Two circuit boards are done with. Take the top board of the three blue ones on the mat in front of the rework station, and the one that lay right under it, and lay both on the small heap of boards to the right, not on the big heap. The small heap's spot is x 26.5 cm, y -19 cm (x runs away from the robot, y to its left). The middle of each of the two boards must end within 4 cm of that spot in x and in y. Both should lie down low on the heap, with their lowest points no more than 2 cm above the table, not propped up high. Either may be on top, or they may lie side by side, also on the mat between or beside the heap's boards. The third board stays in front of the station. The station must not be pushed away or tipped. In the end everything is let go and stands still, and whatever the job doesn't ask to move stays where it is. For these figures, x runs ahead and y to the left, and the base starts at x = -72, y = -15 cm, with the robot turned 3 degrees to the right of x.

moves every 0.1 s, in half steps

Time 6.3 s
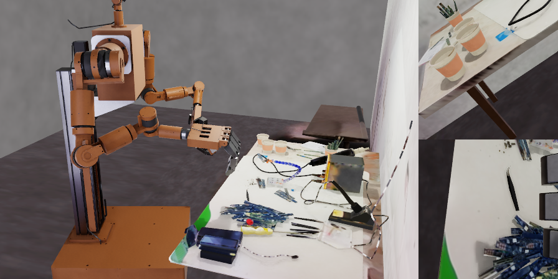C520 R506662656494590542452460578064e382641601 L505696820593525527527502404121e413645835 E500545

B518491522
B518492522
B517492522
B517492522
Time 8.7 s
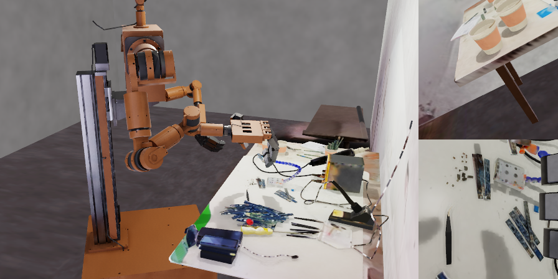C520 R543662673485590540437460567064e432641593 L508696833586525545546502411121e415645829 E500545

hold
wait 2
R501514504497502504500
R502530509492506509500
R507554518487512514500
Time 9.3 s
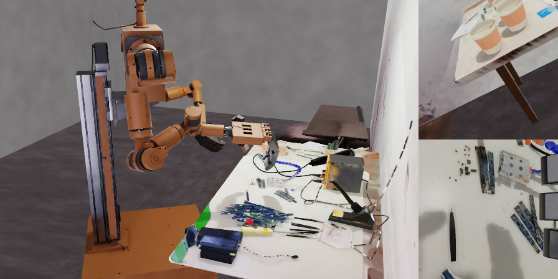C520 R543666673483591537440461570064e433642596 L508696833586525545546502411121e415645829 E500545

R509572526484516517500
R510580533482518519500
R513582535480518518500
R515574536482516517500
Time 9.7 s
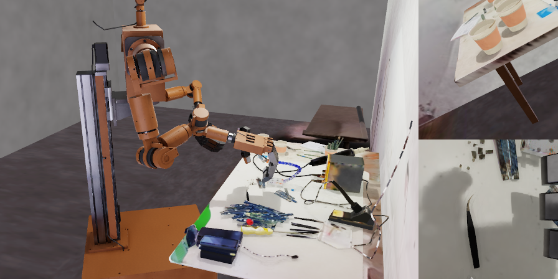C520 R546685679474593526457464583064e439646617 L508696833586525545546502411121e415645829 E500545

R515564536485514515500
R512548533490510510500
R509536528493508507500
R507524518495504505500
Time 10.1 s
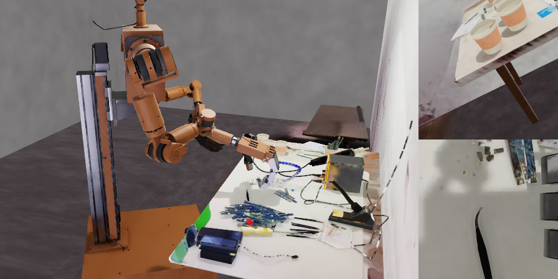C520 R548695685468593521465468588064e445646630 L508696833586525545546502411121e415645829 E500545

R504514513
R503506507
hold
hold
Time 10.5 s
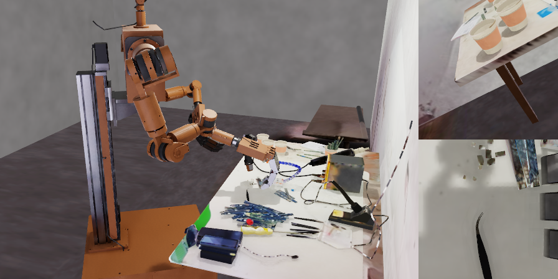C520 R548696686468592520466469589064e446646632 L508696833586525546546502411121e415645829 E500545

hold
R493510505498502500500
R486520509
R489528506
R496530501
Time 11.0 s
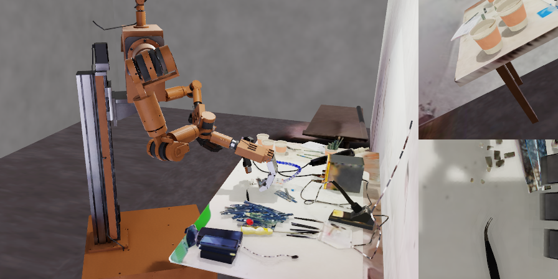C520 R547700688469593521467469589064e446645633 L508696833586525546546502411121e415645829 E500545

R496524499
R496518499
R498510502
R498506500
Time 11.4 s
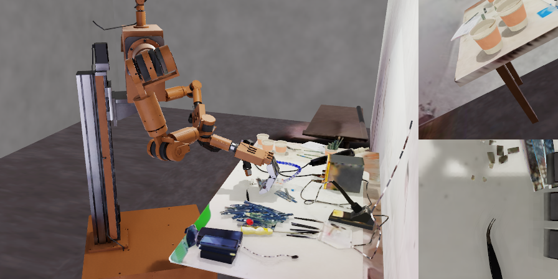C520 R547703687469593520466469589064e446645633 L508696833586525546546502411121e415645829 E500545

hold
hold
R504502501500502500500
R510502500
R509502496
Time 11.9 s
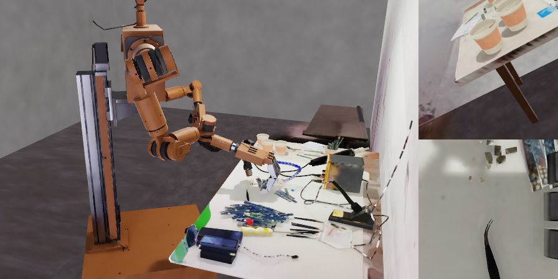C520 R548703687469593520467470589064e447645633 L508696833586525545546502411121e415645829 E500545

R506502491
R502502482
R497502473
R497502467
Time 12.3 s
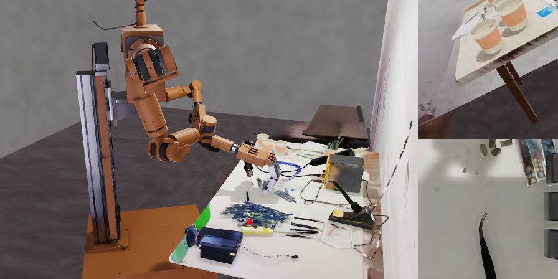C520 R548703685470593521466469589064e447646631 L508696833585525546547502412121e414645829 E500545

R497504463
R496504469
R497504475496500501500
R497488485
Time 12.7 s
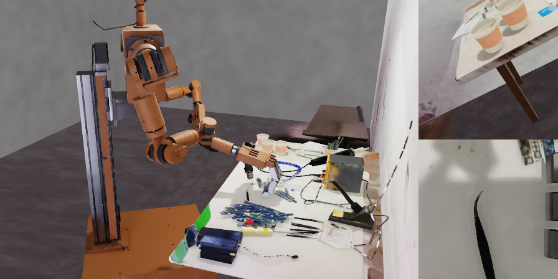C520 R548703680469593519466470589064e446646627 L507696833585525546547502412121e414645829 E500545

R499474494
R499472514497492493500
R497472532495484485500
R497484534493482484500
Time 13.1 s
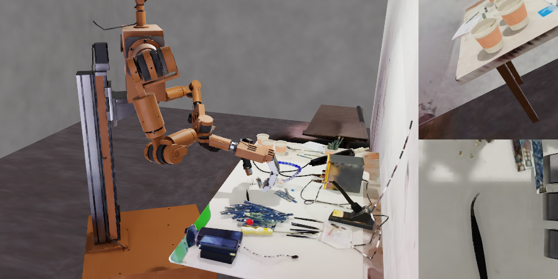C520 R547698682473595514458475588064e445646625 L507696833585525546547502412121e414645829 E500545

R498494530493484486500
R499498516495492493500
R501500504
hold
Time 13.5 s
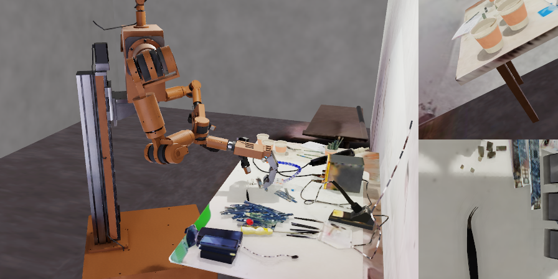C520 R547698686477597510453480586064e445646624 L507696833585525546547502412121e414645829 E500545

hold
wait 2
R500510490500492498500
R503520478500484498500
R502528482500488500500
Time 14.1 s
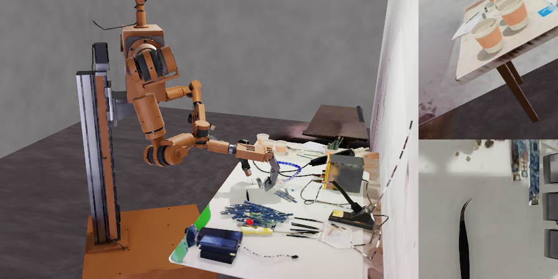C520 R548700683478597509448480583064e445647619 L508696833585525546547502412121e414645829 E500545

R499532494
R500526500
R500518498
R502510492
